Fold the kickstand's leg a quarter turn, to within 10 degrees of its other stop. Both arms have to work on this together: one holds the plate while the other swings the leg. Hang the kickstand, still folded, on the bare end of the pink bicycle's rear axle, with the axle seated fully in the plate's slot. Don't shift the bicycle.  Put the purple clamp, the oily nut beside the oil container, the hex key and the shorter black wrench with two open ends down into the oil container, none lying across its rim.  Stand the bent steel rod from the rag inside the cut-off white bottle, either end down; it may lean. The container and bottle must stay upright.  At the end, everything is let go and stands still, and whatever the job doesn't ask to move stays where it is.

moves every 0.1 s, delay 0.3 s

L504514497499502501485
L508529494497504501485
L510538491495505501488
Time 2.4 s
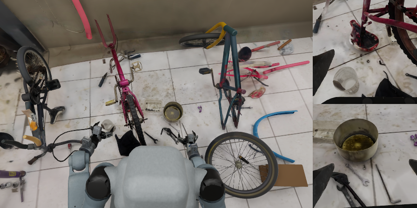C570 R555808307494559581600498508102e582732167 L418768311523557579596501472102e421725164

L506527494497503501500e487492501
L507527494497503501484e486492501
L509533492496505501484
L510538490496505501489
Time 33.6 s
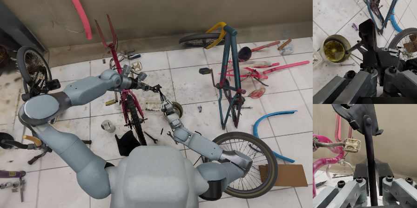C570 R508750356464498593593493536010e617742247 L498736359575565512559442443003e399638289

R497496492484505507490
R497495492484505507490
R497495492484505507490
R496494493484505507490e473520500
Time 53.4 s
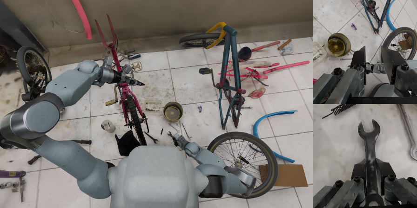C570 R538851300469585542577496564014e620740224 L480713357576564512558442443022e413613274

hold
hold
R500486517499498500490
R499472535498495499490
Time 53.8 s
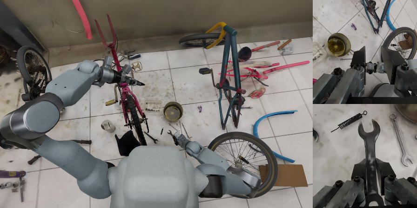C570 R537846301468584543577497564014e623736226 L480713357576564512558442443022e413613274

R500468549501495498490
R499474546502496499490
R499482536500496499490
R499488538499497498490e498499534
R499492540499496498490e496499538
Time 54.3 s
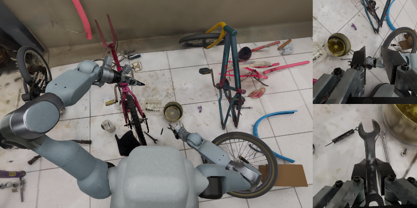C570 R538837314467586539572497569014e624736233 L480713357576564512558442443022e413613274

R499495539500496498490
R501497540500496498490
R499499539499496498490
R501500541499497498490e490496539
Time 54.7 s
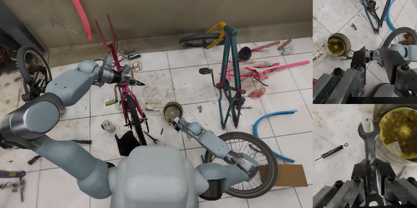C570 R538834329467587535568497573014e622736246 L480713357576564512558442443022e413613274

R500505539499497498490e489494540
R502511537499495497490
R501514534499495497490
R503522526499497498490
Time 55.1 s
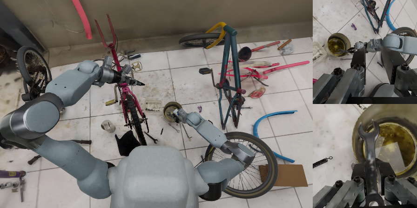C570 R538834343466589532564497576014e618737259 L480713357576564512558442443022e413613274

R503527517499497498490
R504528508499498498490
R503521507499498498490
R502514505e492497513
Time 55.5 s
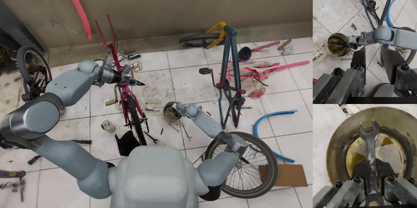C570 R538842353467590528559497581014e612737270 L480713357576564512558442443022e413613274

R501511505e495496511
R502511503
R501510501
R501509501
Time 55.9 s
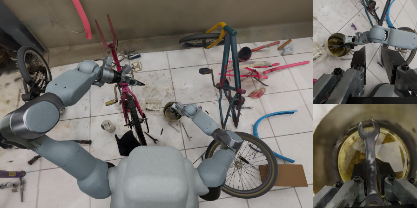C570 R538848355467591527558497582014e608738274 L480713357576564512558442443022e413613274

R500508500
R500509500
R500509500
R500506500e497497506
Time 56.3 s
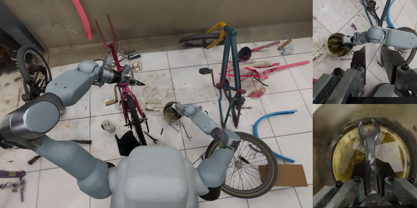C570 R538852356468591527558496581014e606738276 L480713357576564512558442443022e413613274

R501503499500499500514e500496505
R502501501500499499514
R503500501500500499512
hold
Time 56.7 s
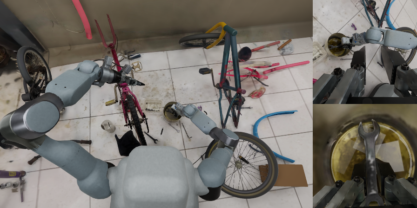C570 R537854355467591527557497582014e605739277 L480713357576564512558442443022e413613274

hold
hold
hold
hold
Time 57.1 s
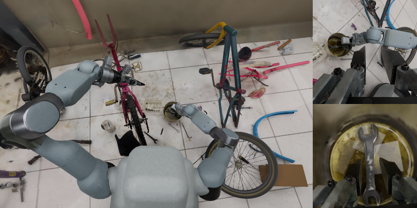C570 R538854356468591527557496582026e608737275 L480713357576564512558442443022e413613274

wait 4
R506482491502504502500
R513463482503509503500
R515455475504511504496
R507452474505510506500
R508466470504510506495
R514481469504510504500
R513490470503509504500e521483473
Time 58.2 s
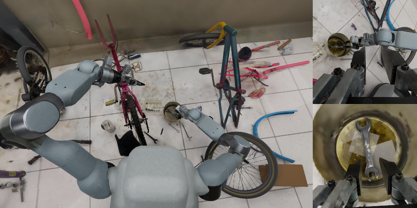C570 R545839348469588537569494572024e619733263 L480713357576564512558442443022e413613274

R513500470502508504500e517485478
R516509471502507503500
R516515467501507502500
R517515469502507502500
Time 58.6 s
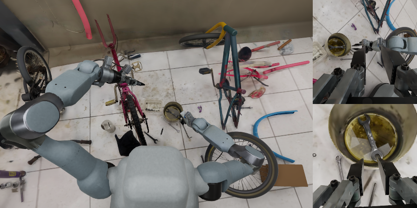C570 R551834338471584546579494561021e628727249 L480713357576564512558442443022e413613274

R517515471502508503500
R518516471501508503500
R519515471502508502500
R520515472502508502500
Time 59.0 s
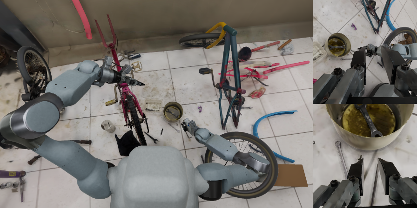C570 R557840325473581552585495553021e632724241 L480713357576564512558442443022e413613274

R518516472501507502500
R512512481501504501500
R510510484500504501500
R510507487501504501500
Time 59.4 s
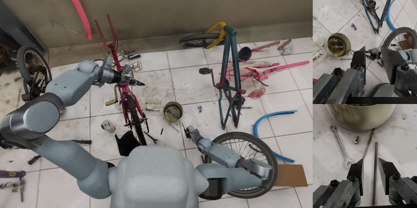C570 R564845315476578558590496543021e633723235 L480713357576564512558442443022e413613274

R511508486501504501500
R509507488
R507507490500502500500
R506505493500502500500e499502492
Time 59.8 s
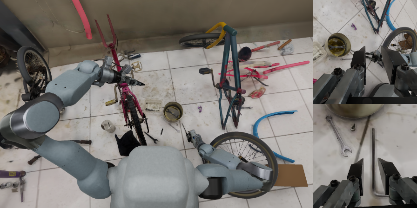C570 R567847310478577560592497538021e633722232 L480713357576564512558442443022e413613274

R505504493500502501500
R503503495
R504503495501502501500
R503503496
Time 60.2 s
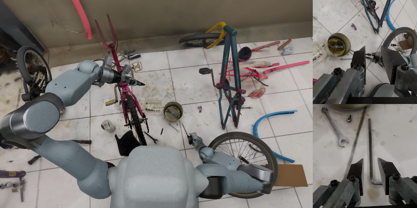C570 R569849306479576561593497536021e633722230 L480713357576564512558442443022e413613274

R502503497
hold
hold
hold
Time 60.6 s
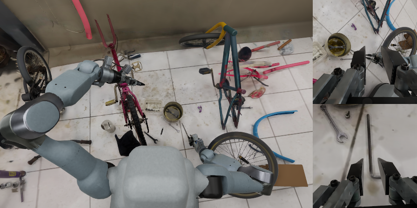C570 R570850305479576562594497535021e633723229 L480713357576564512558442443022e413613274

hold
R495511510
R491521520500501500500
R491521522
R495518519
R497518517
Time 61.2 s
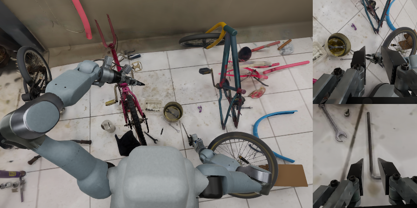C570 R568855307479576561594498534021e631727229 L480713357576564512558442443022e413613274

R498512512
R500507507
R501503502500500500478
R499501501500500500478
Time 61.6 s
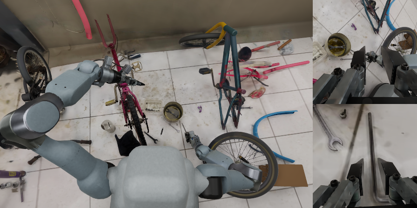C570 R566861314480576562594498534021e626734232 L480713357576564512558442443022e413613274

R500500500500500500487
R500500500500500500493
R500500500500500500493
R500500500500500500493
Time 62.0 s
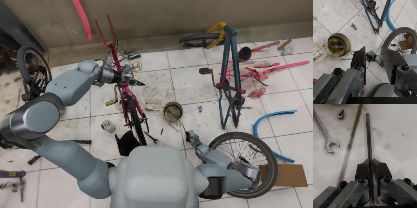C570 R566862314480576562594498534007e625735232 L480713357576564512558442443022e413613274

R500494500
R500487500
R500466500
R500447501
R497461503
R494484502e503495494
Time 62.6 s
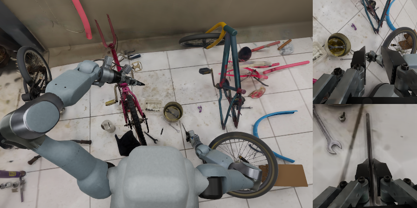C570 R567857313480576562594497534007e627731232 L480713357576564512558442443022e413613274

R497499499e499502495
hold
hold
hold
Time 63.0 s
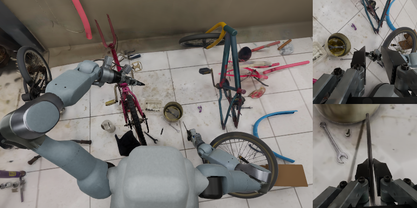C570 R567847314480576562594497534007e632725230 L480713357576564512558442443022e413613274

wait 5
R493481507496507500493
R486462514493515500493
R473454528494516501493
R469462531494515501493
R469477532495514501493
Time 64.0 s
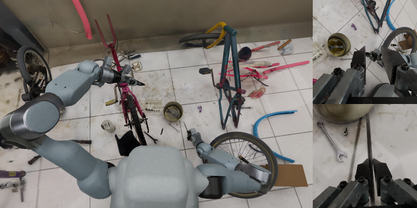C570 R565841316488580559597498523007e631727231 L480713357576564512558442443022e413613274

R471488532496513501493
R477496527496511500493
R479498528496511500493
R479500529495512500493
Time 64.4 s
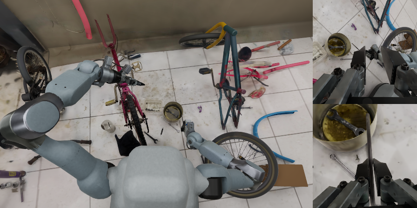C570 R554832329499585552600501502007e623736236 L480713357576564512558442443022e413613274

R477500529495511500493
R479505528495512499493
R480511527495513499493
R482513523495511500493e465512532
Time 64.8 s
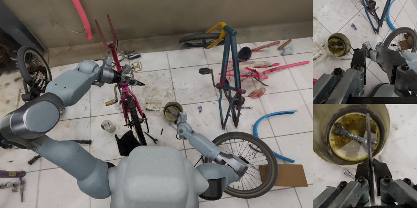C570 R544831340506589545599500486007e609749245 L480713357576564512558442443022e413613274

R487518521495511500493e469507531
R491521519495510498493
R489521513495508499493
R493517510496507499493
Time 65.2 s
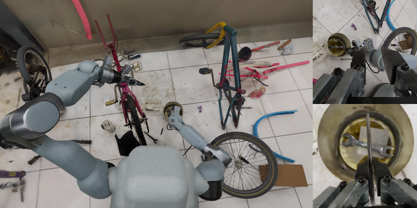C570 R537836351513592538595499470007e594756255 L480713357576564512558442443022e413613274

R498512506497505499493
R499510504499503499493
R501511502e498497509
R501511501499501499493e500496509
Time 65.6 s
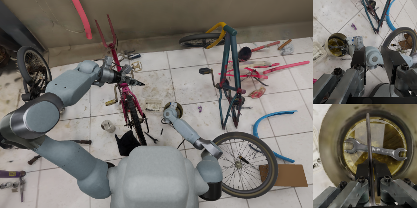C570 R532842355516594531592497461007e585758263 L480713357576564512558442443022e413613274

R502509501
R502508501
R499509500499501500493
R500509500
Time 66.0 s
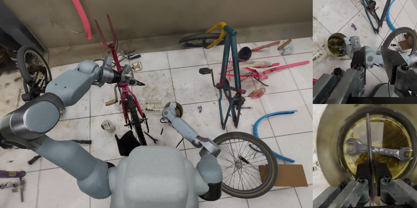C570 R532846357517594530591497459007e583757265 L480713357576564512558442443022e413613274

R500507501
R501504500500500499514
R501501500500500499513
R501501499500500500511
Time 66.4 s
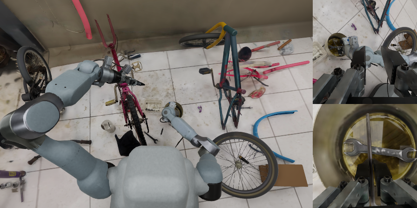C570 R532849357517594529591497458007e581757266 L480713357576564512558442443022e413613274

hold
R501501499
R502501499
R502501498
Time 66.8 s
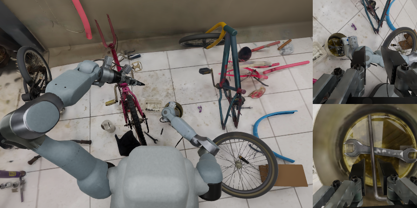C570 R531849357517594529591497458018e581757267 L480713357576564512558442443022e413613274

R502501498
R502501499
R503502498
R503502498
R503502498
R503502498
R503502498
R502501499
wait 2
R505482489504494499500
R511463479509487499500
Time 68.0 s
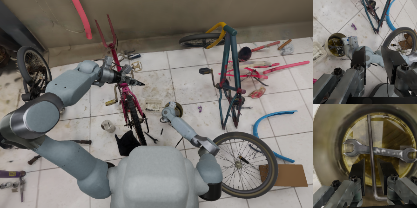C570 R532849357517594529591497458018e585757264 L480713357576564512558442443022e413613274

R514462468510484499505
R511469462510483500505
R510484461509485500500
R511497462507487500500
R510503465506489500500
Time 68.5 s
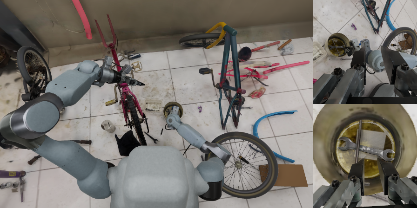C570 R538836346512589544597499476022e600753254 L480713357576564512558442443022e413613274

R512512468506489499500e524485473
R510519471506489499500e518488475
R510523472505490499500
R510522478504492499500
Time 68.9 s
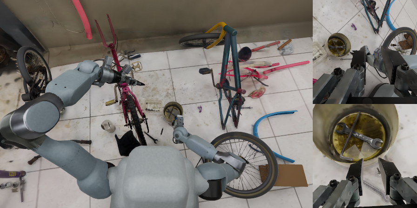C570 R543836333505583556600499493022e614746243 L480713357576564512558442443022e413613274

R508519484503494499500
R506516488502495499500
R504513491501496499500
R504511493501497500500
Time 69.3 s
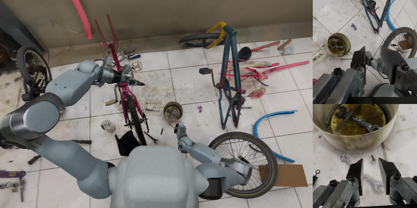C570 R546843325498578562600499504022e618742237 L480713357576564512558442443022e413613274

R503508494502498500500
R504508494501498499500
R502508494501498499500
R502507496501498500500
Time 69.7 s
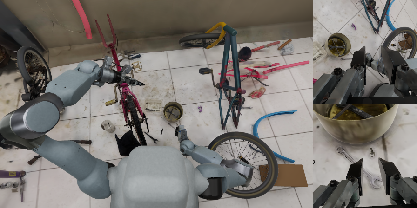C570 R548847322496577564600498508022e619741235 L480713357576564512558442443022e413613274

R502507494501497500500
R502504496
R502503497
hold
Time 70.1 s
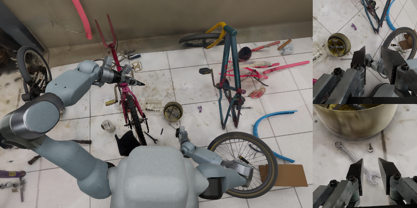C570 R548850320494576565599498512022e619741235 L480713357576564512558442443022e413613274

hold
R497511510
R495522521
R496522524
R499519520
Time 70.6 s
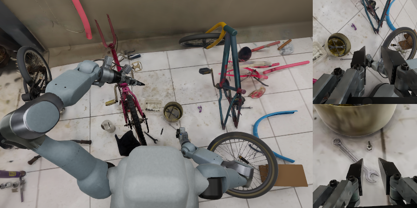C570 R548852320494576565599498513022e618742235 L480713357576564512558442443022e413613274

R500518517
R499512512
R500507507
R499503502500500500477
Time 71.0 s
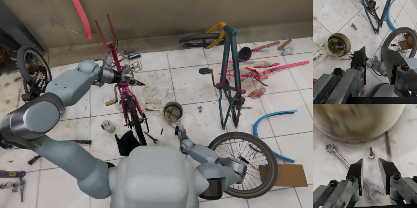C570 R547860328494576565599498512022e613747239 L480713357576564512558442443022e413613274

R498501501500500500477
R498500500500500500485
R498500500500500500490
R499500500500500500490
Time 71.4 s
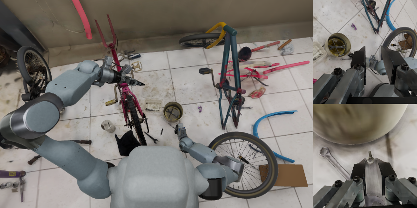C570 R547862330494576565599497512010e611748240 L480713357576564512558442443022e413613274

R499500500500500500490
R499494500
R499487500
R498465501
R498447501
R496460504e514488491
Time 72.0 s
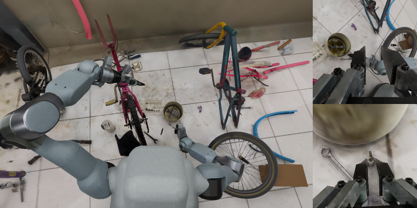C570 R547860330494576565599497512010e613747240 L480713357576564512558442443022e413613274

R494484503e502499493
R498499499
hold
R499499501
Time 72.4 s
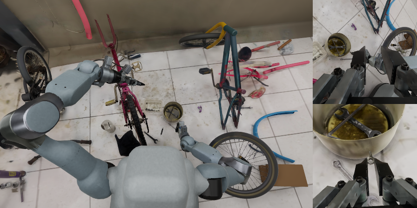C570 R547847330494576565599497512010e618743238 L480713357576564512558442443022e413613274

hold
hold
R499499501
R499499501
R499499501
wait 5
R500476501496505500490
R500453501493511500490
R495445522493513502490
R492456536491514502490
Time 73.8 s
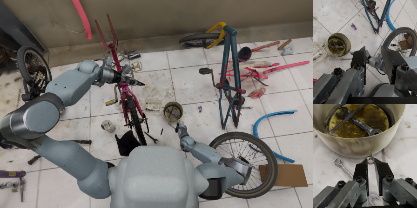C570 R548845329497578562600497509010e617743238 L480713357576564512558442443022e413613274

R495474546494513501490e473521525
R494490546496510501490e472519527
R500504539495509500490
R503502528497506500490
